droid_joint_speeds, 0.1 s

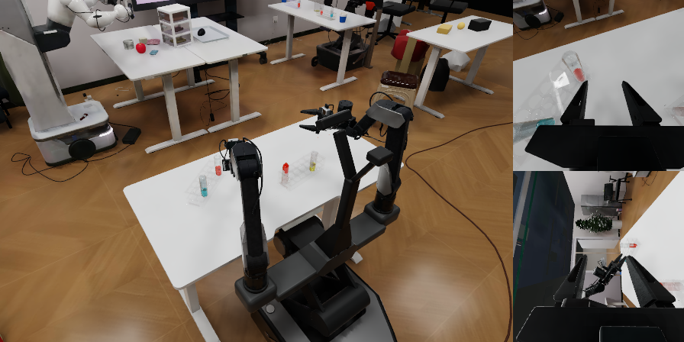R joints 11 95 -34 -63 31 89, 385 -173 257, 74 67 -1, -1 0 -100, 63. L joints -22 110 -52 -27 -1 1, 438 152 124, 77 -34 -54, -40 -92 0, 56. Camera -539 693 995, 64 -43 -64, -56 -83 0

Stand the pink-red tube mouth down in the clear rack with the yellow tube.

[0.00, 0.00, 0.00, 0.00, 0.00, 0.00, 0.33, 0.25, 0.16, -0.38, 0.22, 0.02, 0.01, 0.41]
